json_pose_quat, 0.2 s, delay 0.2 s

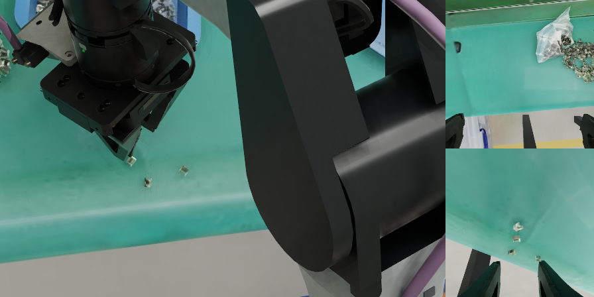R 318 -97 44, -20 -22 -95, 72 -69 1, 28. L 274 277 316, 49 1 -87, 2 -100 -1, 90. Camera 3 3 714, 40 -23 -89, -9 -97 21
{"right": {"position": [0.318, -0.097, 0.044], "rotation": [0.065, 0.909, 0.389, -0.138], "gripper": 0.028}, "left": {"position": [0.274, 0.277, 0.316], "rotation": [0.005, -0.967, -0.008, -0.255], "gripper": 0.090}}

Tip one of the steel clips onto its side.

{"right": {"position": [0.317, -0.098, 0.021], "rotation": [0.049, 0.930, 0.338, -0.136], "gripper": 0.027}}
